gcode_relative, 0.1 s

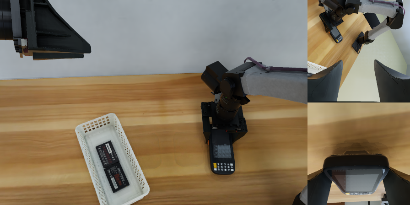R 246 -176 17, -5 -1 -100, -12 -99 1, 75. L 234 162 433, 23 -92 -31, -54 -38 75, 51. Camera -64 74 723, 54 -7 -84, -7 -100 3

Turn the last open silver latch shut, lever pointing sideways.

T1 G91 G1 X1.1 Y-0.2 Z0.0 A0.0 B0.0 C0.0 S33.9
T2 G91 G1 X0.0 Y0.0 Z0.0 A0.0 B0.0 C0.0 S51.8
